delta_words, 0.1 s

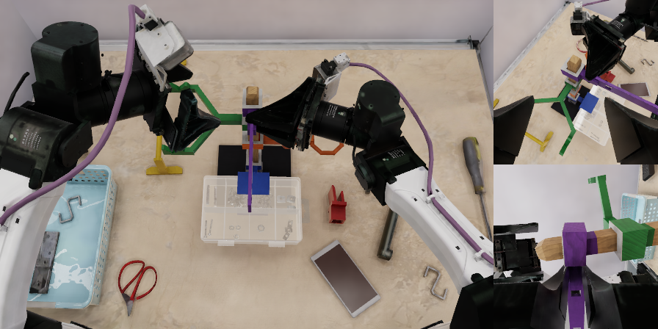R 6 646 361, -93 5 36, 2 99 -11, 16. L -80 561 355, 82 35 46, 49 1 -87, 88. Camera 983, -2 92 40, 100 2 0

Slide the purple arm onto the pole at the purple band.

R left 1 down 6 ccw 1 close 16 L tipaway 0 open 1
